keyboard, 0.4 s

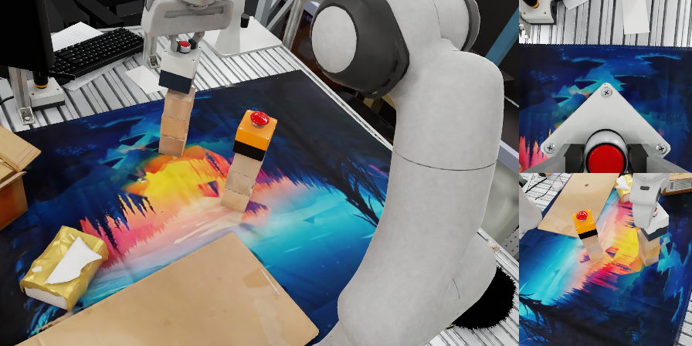R -46 499 872, -3 100 -3, 77 4 63, 30. Camera 789, 16 68 71, 97 -23 0

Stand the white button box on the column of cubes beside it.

> a1 f10 s2 x7
